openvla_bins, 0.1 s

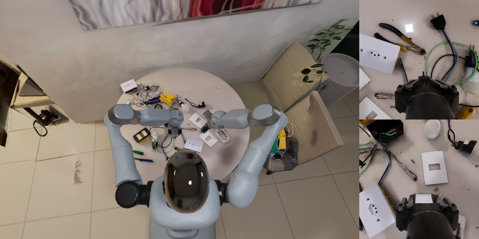R 175 75 1461, -19 26 95, 75 -59 31, 44. L -31 129 1440, 0 47 88, -100 3 -2, 2. Camera 1378, 0 -46 -89

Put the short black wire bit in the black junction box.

128 128 128 128 128 128 110 123 112 129 131 125 123 0
